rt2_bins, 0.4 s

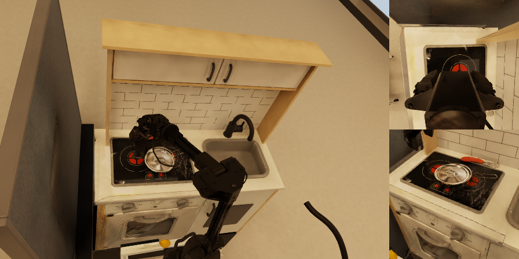R 323 140 128, 19 21 -96, 98 -6 19, 56. Camera -193 255 847, 59 -32 -74, -22 -95 24

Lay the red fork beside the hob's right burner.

0 153 108 121 117 132 133 0
